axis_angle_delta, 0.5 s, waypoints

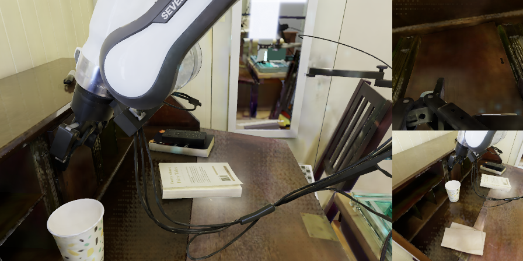R 721 -73 153, 46 -6 -88, 13 99 0, 88. Camera 443 396 428, 7 -91 -41, -100 -8 0

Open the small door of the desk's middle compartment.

position: -3.0 -0.6 0.0; rotation: -0.28 0.27 -0.92 1.1
